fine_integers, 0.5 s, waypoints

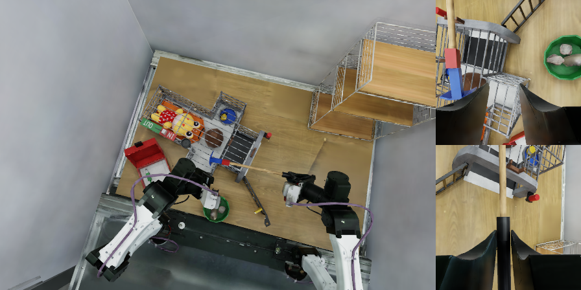R 291 -150 230, 31 75 -59, 87 2 49, 18. L 209 129 221, 23 -73 -65, -94 1 -34, 41. Camera 172 93 1117, 19 4 -98, 23 -97 0
29074,-15001,23035,-15979,-20586,-12813,1807,20937,12947,22115,16724,-19731,11055,4118

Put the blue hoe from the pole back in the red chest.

29080,-15030,23046,-15993,-20579,-12812,0,25440,15808,28474,14127,-19110,14331,4165
